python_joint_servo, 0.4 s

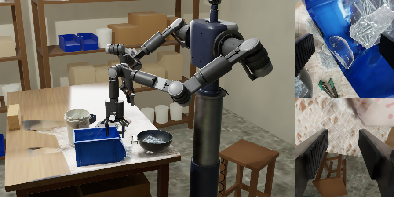R joints -42 74 53 -95 52 128 39, 403 -229 154, -15 -1 -99, 18 -98 -2, 38. L joints -145 -102 148 -55 -38 96 -112, 590 115 116, 1 1 -100, 86 -51 0, 73. Camera 973 1687 908, -31 -89 -34, -94 33 0
right.servo_j([-0.732, 1.284, 0.925, -1.652, 0.907, 2.242, 0.674])
right.gripper.move(0.038)
left.servo_j([-2.522, -1.782, 2.576, -0.959, -0.668, 1.683, -1.953])
left.gripper.move(0.073)

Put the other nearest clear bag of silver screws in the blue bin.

right.gripper.move(0.040)
left.servo_j([-2.515, -1.770, 2.583, -0.986, -0.668, 1.686, -1.949])
left.gripper.move(0.075)
